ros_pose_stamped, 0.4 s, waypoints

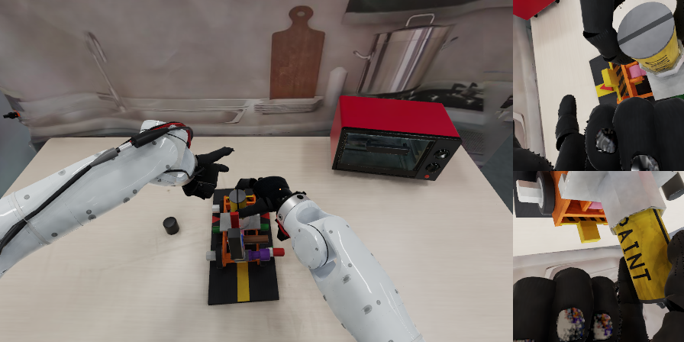R 496 36 150, -5 86 -50, -100 -5 1, 35, tips -11 -129 195, -3 -180 191, -4 -127 90, 6 -125 86, 10 -127 69. L 567 61 209, 49 -86 -16, 15 27 -95, 58, tips -46 122 192, -37 191 188, -11 134 94, -1 132 79, 10 126 67. Camera 93 -15 699, 68 1 -73, 0 -100 -2
right_pose: {position: {x: 0.4959, y: 0.0359, z: 0.1504}, orientation: {x: -0.627, y: 0.599, z: 0.365, w: 0.339}}
right_gripper: {position: 0.0345}
right_thumb: {thumb_x: -0.0107, thumb_y: -0.1289, thumb_z: 0.1953}
right_index: {index_x: -0.0032, index_y: -0.1800, index_z: 0.1911}
right_middle: {middle_x: -0.0037, middle_y: -0.1270, middle_z: 0.0903}
right_ring: {ring_x: 0.0064, ring_y: -0.1252, ring_z: 0.0857}
right_little: {little_x: 0.0102, little_y: -0.1268, little_z: 0.0693}
left_pose: {position: {x: 0.5665, y: 0.0606, z: 0.2092}, orientation: {x: -0.095, y: 0.756, z: -0.598, w: 0.248}}
left_gripper: {position: 0.0578}
left_thumb: {thumb_x: -0.0457, thumb_y: 0.1216, thumb_z: 0.1918}
left_index: {index_x: -0.0370, index_y: 0.1910, index_z: 0.1881}
left_middle: {middle_x: -0.0110, middle_y: 0.1338, middle_z: 0.0944}
left_ring: {ring_x: -0.0014, ring_y: 0.1318, ring_z: 0.0794}
left_little: {little_x: 0.0098, little_y: 0.1258, little_z: 0.0671}

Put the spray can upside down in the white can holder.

right_pose: {position: {x: 0.4960, y: 0.0358, z: 0.1393}, orientation: {x: -0.624, y: 0.602, z: 0.363, w: 0.340}}
right_gripper: {position: 0.0000}
right_thumb: {thumb_x: -0.0109, thumb_y: -0.1294, thumb_z: 0.1952}
right_index: {index_x: -0.0033, index_y: -0.1802, index_z: 0.1912}
right_middle: {middle_x: -0.0038, middle_y: -0.1270, middle_z: 0.0902}
right_little: {little_x: 0.0103, little_y: -0.1267, little_z: 0.0694}
left_gripper: {position: 0.0604}
left_thumb: {thumb_x: -0.0454, thumb_y: 0.1216, thumb_z: 0.1919}
left_index: {index_x: -0.0367, index_y: 0.1907, index_z: 0.1881}
left_middle: {middle_x: -0.0109, middle_y: 0.1338, middle_z: 0.0944}
